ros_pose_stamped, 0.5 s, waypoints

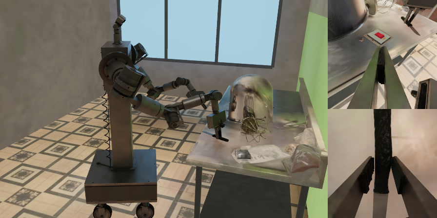R 686 -264 22, 15 -15 -98, -71 -71 0, 26. L 652 111 98, 40 -77 -49, -84 -52 14, 0. Base. Camera 231 -2084 891, 4 94 -34, 100 -4 0
right_pose: {position: {x: 0.6856, y: -0.2641, z: 0.0216}, orientation: {x: 0.919, y: -0.380, z: 0.097, w: 0.039}}
right_gripper: {position: 0.0264}
left_pose: {position: {x: 0.6520, y: 0.1112, z: 0.0978}, orientation: {x: 0.771, y: -0.387, z: 0.410, w: 0.297}}
left_gripper: {position: 0.0000}
base: {forward: 0.0000, left: 0.0000, turn_left: 0.000}

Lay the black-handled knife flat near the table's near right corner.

right_pose: {position: {x: 0.6863, y: -0.2642, z: 0.0472}, orientation: {x: 0.919, y: -0.380, z: 0.098, w: 0.038}}
right_gripper: {position: 0.0000}
left_pose: {position: {x: 0.6520, y: 0.1111, z: 0.0979}, orientation: {x: 0.771, y: -0.387, z: 0.410, w: 0.297}}
left_gripper: {position: 0.0003}
base: {forward: -0.0002, left: 0.0000, turn_left: 0.000}
